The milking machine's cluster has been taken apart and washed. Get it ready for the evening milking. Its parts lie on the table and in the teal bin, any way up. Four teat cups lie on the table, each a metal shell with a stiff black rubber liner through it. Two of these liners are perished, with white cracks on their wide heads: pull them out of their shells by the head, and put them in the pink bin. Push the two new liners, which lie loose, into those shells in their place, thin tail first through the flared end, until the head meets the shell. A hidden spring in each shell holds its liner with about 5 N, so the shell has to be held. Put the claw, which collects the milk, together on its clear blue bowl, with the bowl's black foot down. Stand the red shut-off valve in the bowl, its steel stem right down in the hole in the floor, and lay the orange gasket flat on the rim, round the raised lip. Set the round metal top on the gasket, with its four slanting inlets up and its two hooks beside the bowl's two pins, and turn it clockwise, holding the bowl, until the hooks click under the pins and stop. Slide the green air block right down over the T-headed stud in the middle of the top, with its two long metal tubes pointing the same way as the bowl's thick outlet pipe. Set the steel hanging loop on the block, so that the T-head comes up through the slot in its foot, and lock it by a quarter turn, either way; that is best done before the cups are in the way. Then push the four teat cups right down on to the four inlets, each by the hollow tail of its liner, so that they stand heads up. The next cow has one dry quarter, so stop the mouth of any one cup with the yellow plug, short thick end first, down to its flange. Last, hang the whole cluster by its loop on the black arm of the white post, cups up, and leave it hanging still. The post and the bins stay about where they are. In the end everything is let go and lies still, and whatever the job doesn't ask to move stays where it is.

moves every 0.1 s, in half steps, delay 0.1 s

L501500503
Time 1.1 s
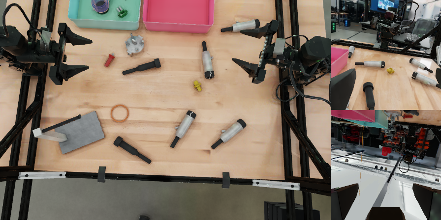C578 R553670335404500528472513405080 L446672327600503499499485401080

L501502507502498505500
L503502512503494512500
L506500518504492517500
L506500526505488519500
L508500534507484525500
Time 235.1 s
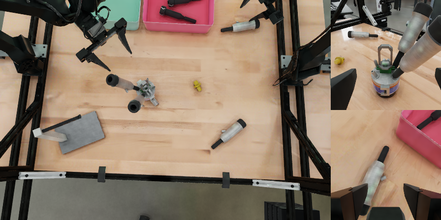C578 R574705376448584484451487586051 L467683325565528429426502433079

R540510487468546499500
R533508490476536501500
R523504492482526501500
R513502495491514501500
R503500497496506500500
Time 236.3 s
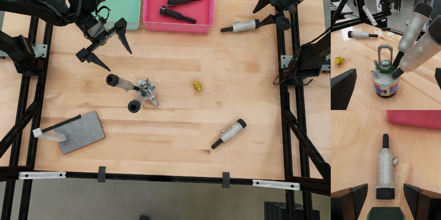C578 R582706373443580483483508598052 L467683325565528429426502433079

R481524494
R480524496
R488516497
R488516497
R486520498
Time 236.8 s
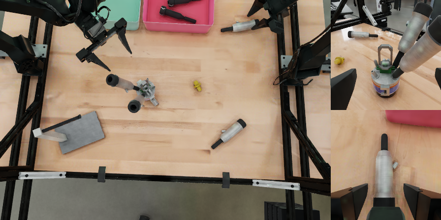C578 R578712372443580483483509598052 L467683325565528429426502433079

R482524492
R483524495
R488516497
R496506498500500500460
R501502498500500500460
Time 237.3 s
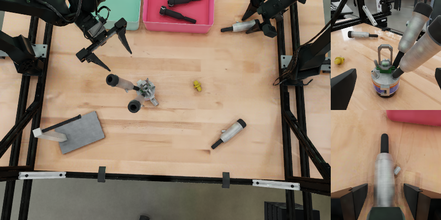C578 R575716371443580483483508598046 L467683325565528429426502433079

R500500500500500500461
R500500500502500501471
R500500500502500501471
R500500500500500500471
R501456498
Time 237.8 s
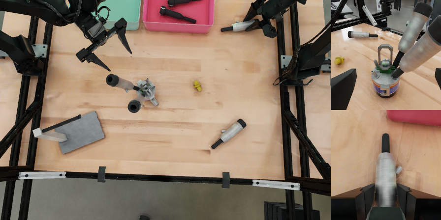C578 R575716371443580484483508598030 L467683325565528429426502433079

R499410497
R499390497
R501392498
R501394498
R502394496
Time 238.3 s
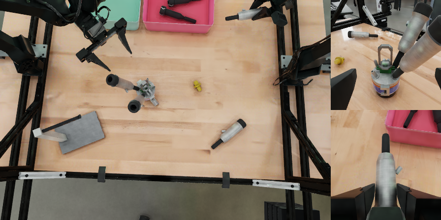C578 R575694371443580483483508598030 L467683325565528429426502433079

R502438496
R500480500
hold
hold
hold
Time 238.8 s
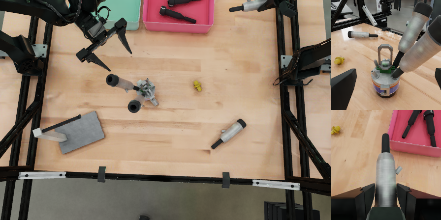C578 R575684371443580483483508598030 L467683325565528429426502433079

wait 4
R496500500503496499490
R485506505512484498490
R467508510526468500490
R448512515539452501490
R428512517549438501490
R408512513558428501490
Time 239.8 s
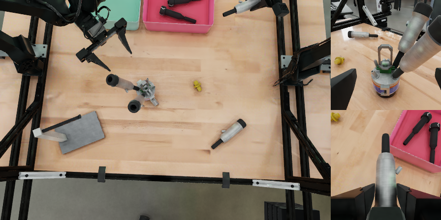C578 R567686373447583485459490591030 L467683325565528429426502433079

R387508506565420506490
R369502492570414510490
R354496475574410514490
R345488456575412517490
R341480435576414521490
